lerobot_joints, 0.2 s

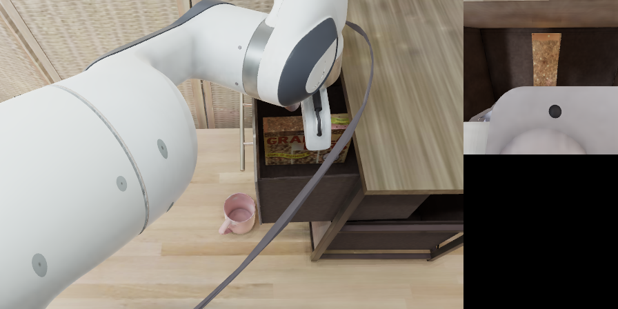R joints -1 -13 -38 -123 -17 117 -77, 372 -364 385, 0 -16 -99, 100 1 -1, 79. Camera -1 -251 889, 51 5 -86, 2 -100 -4
{"j1.pos": -0.8, "j2.pos": -13.2, "j3.pos": -38.3, "j4.pos": -123.2, "j5.pos": -16.8, "j6.pos": 117.0, "j7.pos": -76.8, "grip.pos": 99}

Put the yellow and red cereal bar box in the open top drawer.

{"j1.pos": 0.5, "j2.pos": -14.9, "j3.pos": -37.5, "j4.pos": -113.7, "j5.pos": -13.7, "j6.pos": 104.2, "j7.pos": -78.4, "grip.pos": 100}
